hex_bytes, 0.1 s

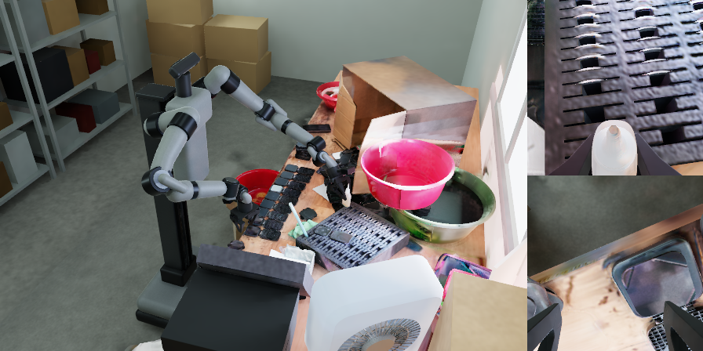R -73 1220 1423, 1 100 0, 68 -1 73, 60. L 342 1150 1525, 44 65 -62, -82 0 -58, 21. Camera 1272, 0 56 83, 100 0 0

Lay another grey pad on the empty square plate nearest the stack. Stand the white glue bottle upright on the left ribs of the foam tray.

7DC7837F97F280B89153C81D80C84281780D7F0D6D
